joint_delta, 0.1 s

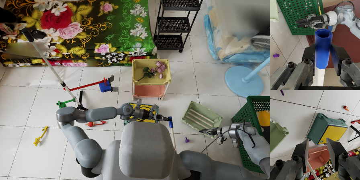R joints -26 -12 -48 90 -107 19 55, 271 -453 328, 20 60 -78, -42 77 48, 30. L joints 7 -49 58 -111 -129 21 6, 289 -194 472, -10 -98 -18, -24 -15 96, 23. Camera -48 40 1535, 45 1 -89, 6 -100 2

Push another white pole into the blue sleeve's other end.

R531617455386373477419499 L500500500500500500500477
